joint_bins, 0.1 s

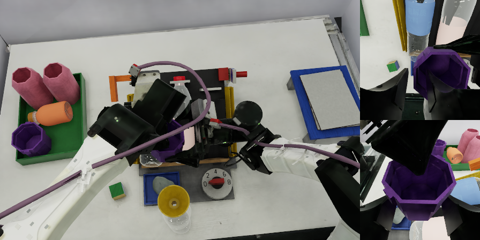R joints 33 106 49 59 -57 2, 291 55 176, 0 100 2, 100 0 -1, 75. L joints -42 94 93 -65 -23 -37, 295 99 217, 55 3 -84, 0 -100 -4, 33. Camera 5 46 888, 43 -3 -90, -10 -99 -2

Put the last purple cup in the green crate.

128 128 128 128 128 128 104 128 127 128 128 128 128 95
